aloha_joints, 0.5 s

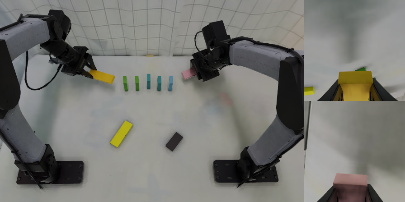R joints 17 100 61 -29 -8 83, 361 -175 59, 31 24 -92, -83 -39 -39, 30. L joints -4 107 76 -57 27 -72, 337 208 82, -1 -46 -89, 93 -34 16, 30. Camera -91 4 738, 43 -2 -90, -1 -100 2
[-0.078, 1.874, 1.323, -0.995, 0.471, -1.260, 0.30, 0.302, 1.752, 1.065, -0.501, -0.137, 1.441, 0.31]

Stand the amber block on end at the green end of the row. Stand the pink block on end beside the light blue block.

[-0.045, 1.830, 1.373, -1.062, 0.613, -0.725, 0.00, 0.268, 1.539, 0.785, -0.170, -0.229, 1.049, 0.00]
